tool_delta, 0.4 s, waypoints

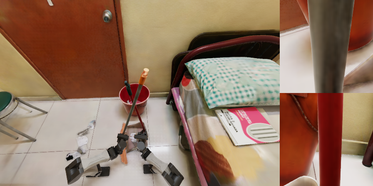R 43 1036 380, 16 1 99, 97 -20 -15, 16. L -161 1068 347, 7 31 95, 96 23 -15, 15. Camera 1209, 0 78 63, 100 0 0

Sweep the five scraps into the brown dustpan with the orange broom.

R504479494500500500484 L480500499504495502485
